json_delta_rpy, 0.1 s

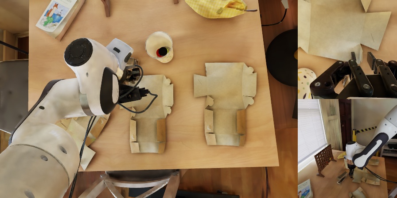R 622 79 35, 0 0 -100, -20 98 0, 30. Camera 459 -200 848, 12 24 -96, 2 -97 -24

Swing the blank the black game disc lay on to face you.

{"arm": {"position": {"x": -0.3, "y": 0.8, "z": 15.0}, "rotation": {"roll": 0.0, "pitch": 0.0, "yaw": 0.5}}}
